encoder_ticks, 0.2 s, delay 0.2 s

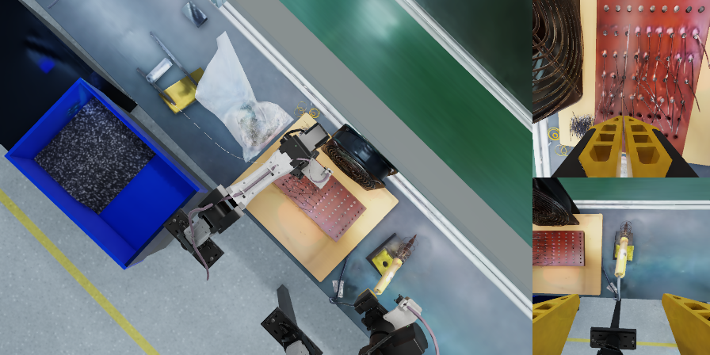R joints -12 78 97 -83 -7 -12, 278 -267 298, 46 3 -89, 3 -100 -1, 94. L joints -6 120 104 -68 16 78, 421 139 98, 7 -28 -96, -99 -10 -4, 0. Camera 254 151 1415, 4 4 -100, 71 -71 0
1914,2932,3157,1099,1971,1914,94,1978,3419,3229,1276,2232,2934,0

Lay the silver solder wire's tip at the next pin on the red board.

1914,2932,3157,1099,1971,1914,94,1962,3457,3208,1295,2194,2912,0
